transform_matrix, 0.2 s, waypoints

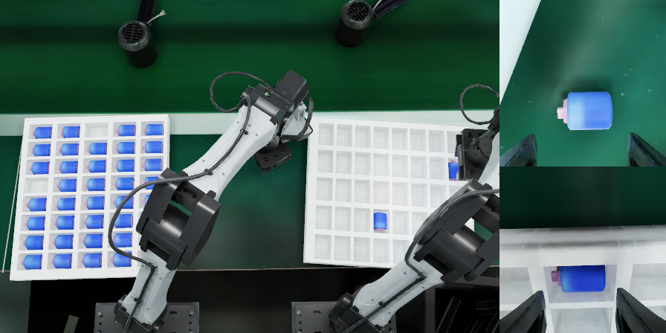R 314 -456 62, 0 1 -100, -100 6 0, 48. L 345 -38 60, -1 1 -100, -86 -51 1, 60. Camera 49 -9 1060, 26 0 -97, -1 -100 0
right matrix: -0.063 -0.998 0.002 0.314 -0.998 0.063 0.006 -0.456 -0.007 -0.001 -1.000 0.062; gripper: 0.048
left matrix: 0.507 -0.862 -0.014 0.345 -0.862 -0.507 0.013 -0.038 -0.018 0.005 -1.000 0.060; gripper: 0.060

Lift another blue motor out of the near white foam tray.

right matrix: -0.062 -0.998 0.002 0.313 -0.998 0.062 0.001 -0.456 -0.001 -0.002 -1.000 0.055; gripper: 0.047
left matrix: 0.508 -0.862 -0.012 0.342 -0.861 -0.508 0.015 -0.039 -0.019 0.003 -1.000 0.052
